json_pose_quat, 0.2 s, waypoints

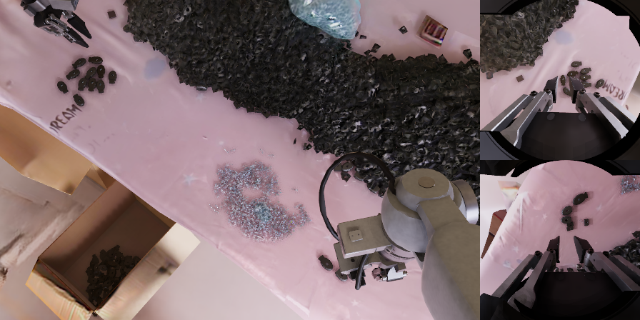R 498 -223 57, 4 -1 -100, 71 71 2, 29. L 566 489 75, 21 -41 -89, -90 -45 0, 23. Camera 189 -161 953, 35 24 -91, 57 -82 0
{"right": {"position": [0.498, -0.223, 0.057], "rotation": [0.022, 0.382, 0.924, 0.001], "gripper": 0.029}, "left": {"position": [0.566, 0.489, 0.075], "rotation": [0.124, 0.825, -0.512, 0.204], "gripper": 0.023}}

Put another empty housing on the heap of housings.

{"right": {"position": [0.479, -0.205, 0.048], "rotation": [0.004, 0.390, 0.921, 0.000], "gripper": 0.030}}
